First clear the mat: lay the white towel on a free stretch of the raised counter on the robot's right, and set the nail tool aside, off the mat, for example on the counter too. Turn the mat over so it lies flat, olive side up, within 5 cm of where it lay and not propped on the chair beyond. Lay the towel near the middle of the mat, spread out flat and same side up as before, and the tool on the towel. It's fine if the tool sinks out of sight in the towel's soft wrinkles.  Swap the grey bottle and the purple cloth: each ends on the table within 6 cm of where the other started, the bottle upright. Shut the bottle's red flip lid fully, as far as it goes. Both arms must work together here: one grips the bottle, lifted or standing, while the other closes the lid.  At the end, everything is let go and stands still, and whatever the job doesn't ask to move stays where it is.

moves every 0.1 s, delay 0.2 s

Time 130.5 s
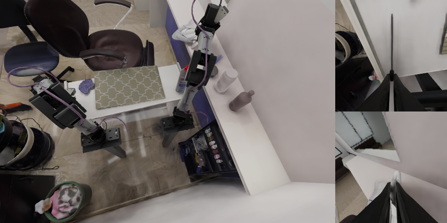C565 R588633461545526585577537448008 L388706335497600501600503504006

R461471487503477501492 L491497488497482497495
R459470485503476500492 L490497488497481497495
R463474486503478500492 L492498488497482497495
R459473483503477501492 L491499488497482497495
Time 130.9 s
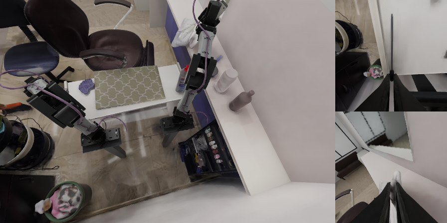C565 R581626460530524592584539462008 L385704333497600500598503519006

R455472481504477501492 L491499488497481496495
R455473480504478501492 L491499488497482496495
R452475478504478501492 L491498488497482497495
R447479477503477501492 L492498489497483497495
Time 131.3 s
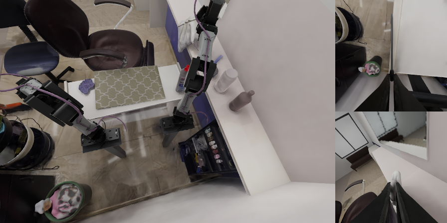C565 R571621457513523596589540479008 L380703331498600500593502536006

R443484477502476501492 L492498489497482497495
R442489476501476501492 L494499490497485497495
R443492475501477501492 L496500490497487496495
R443494474501477501492 L498501491497489496495
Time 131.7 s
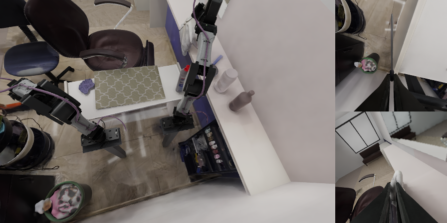C565 R558614452493519598591541498008 L374700328498600500585502553006

R454494477501481501492 L500502493497491496495
R454493477501482502492 L502503495498494497495
R453492476501481502492 L504504496498496497495
R448493473501480502492 L504504496498497497495
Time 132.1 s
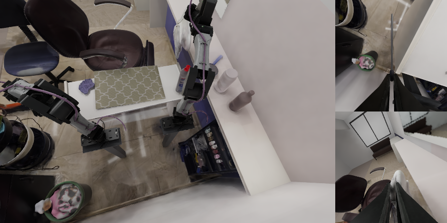C565 R544614448476519595590542514008 L372700327498600500580502560006

R457493475501483501492 L504504496498498497495
R458493473501483501492 L505504497498498497495
R457493472501483501492 L504504497498499497495
R451495469501481502492 L503503498
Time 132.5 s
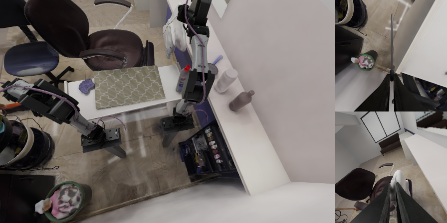C565 R532613443462518591586543527008 L372700326499600499579501562006

R459495472501484501492 L502502498
R461495470501484501492
R461494469501485502492
R455495465501484502491
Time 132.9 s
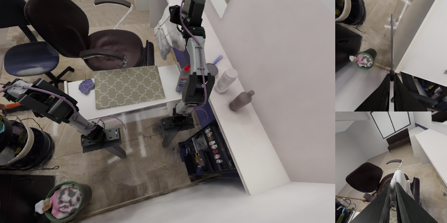C565 R520612438450518585581544539008 L373701326501600498578500562006

R463494469501486502492
R465494468501487502491
R466494466500488502491
R460496461500486502492
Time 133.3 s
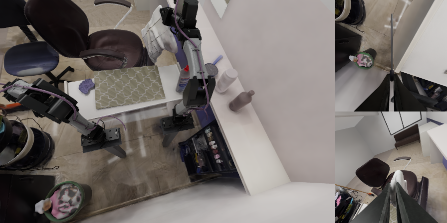C565 R508611431440517578576543548008 L373701326501600498578500562006

R469495467500489502492
R472496467499491502491
R471497466499491502492
R466499461498490502492
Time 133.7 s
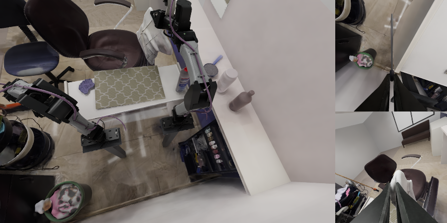C565 R497610423432516571570543557009 L373701326501600498578500562006

R475499467498492502491
R477498468498494502492
R476499467498494502491
R470500462498493502491
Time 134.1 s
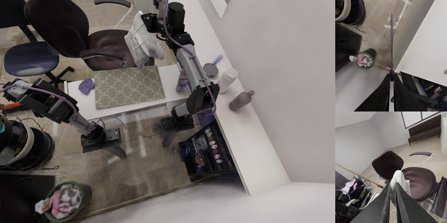C565 R487610414425515565564543564009 L373701326501600498578500562006

R478499469498494502491
R479499470498495502492
R478499470498495502492
R471499463498493502491
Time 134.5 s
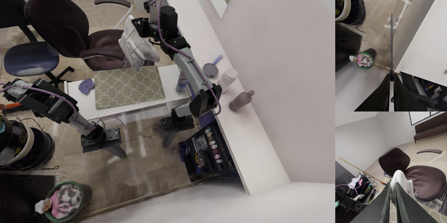C565 R478610405421515559559543568009 L373701326501600498578500562006

R479498470499494502491
R481498471499495502491
R479498470499495502492
R473497464499493502491
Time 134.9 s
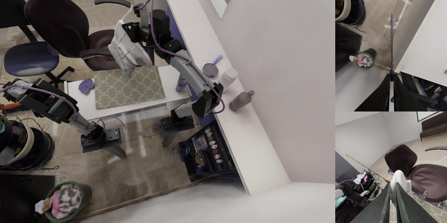C565 R469610397417515553554544572009 L373701326501600498578500562006

R479496471499495503491
R481495474499496503492
R478495473499495503491
R472495468499493503491
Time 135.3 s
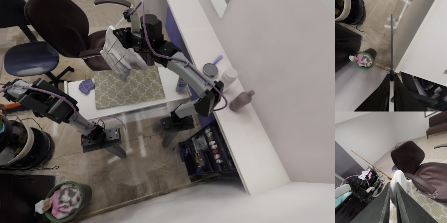C565 R460611387413516547549544575009 L373701326501600498578500562006

R477494475499495503492
R476492477500496504491
R475488475500496505492
R470485469501494506491
